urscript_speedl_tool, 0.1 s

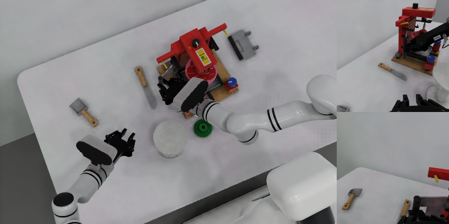R -13 1302 395, -61 57 55, 67 0 74, 13. L -115 1308 244, 37 64 67, 88 0 -48, 20. Camera 1420, 0 97 23, 100 0 0

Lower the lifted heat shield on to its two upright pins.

speedl(in_tool([-0.011, 0.003, 0.003, 0.00, 0.00, 0.00]), a=5) # right
rq_move(255) # right
speedl(in_tool([0.000, 0.000, 0.000, 0.00, 0.00, 0.00]), a=5) # left
rq_move(174) # left
